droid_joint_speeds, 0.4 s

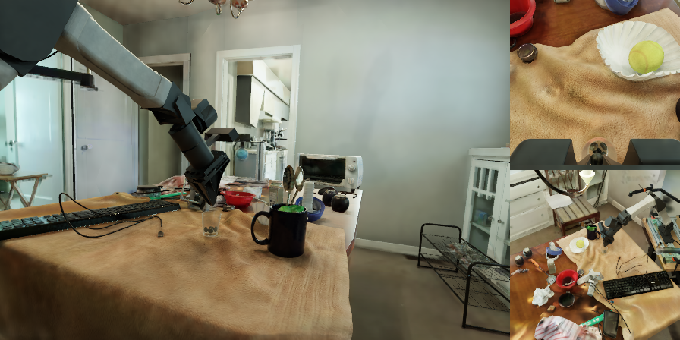R joints 18 125 102 -29 8 10, 516 152 97, 64 6 -77, 9 -100 0, 13. Camera 177 -388 235, 67 74 -9, 74 -67 5

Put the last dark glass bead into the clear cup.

[0.00, 0.06, 0.01, 0.00, 0.02, 0.01, 1.00]
